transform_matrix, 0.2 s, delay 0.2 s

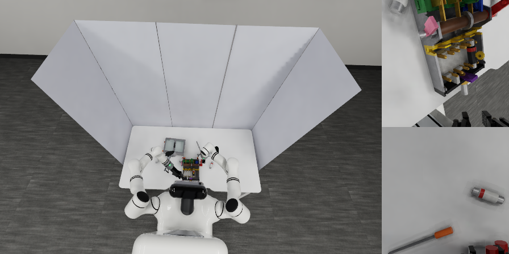R 413 -104 102, 14 0 -99, -99 -4 -14, 31. L 249 72 118, -35 -56 -75, -12 -76 63, 26. Camera -82 -11 1504, 50 2 -87, 6 -100 1
right matrix: 0.044 -0.990 0.137 0.413 -0.999 -0.044 0.004 -0.104 0.002 -0.137 -0.991 0.102; gripper: 0.031
left matrix: 0.927 -0.123 -0.355 0.249 -0.317 -0.763 -0.563 0.072 -0.201 0.635 -0.746 0.118; gripper: 0.026

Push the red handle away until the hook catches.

right matrix: 0.044 -0.989 0.138 0.417 -0.999 -0.043 0.009 -0.101 -0.003 -0.138 -0.990 0.102; gripper: 0.030
left matrix: 0.927 -0.122 -0.356 0.249 -0.317 -0.763 -0.563 0.072 -0.203 0.635 -0.746 0.118; gripper: 0.025
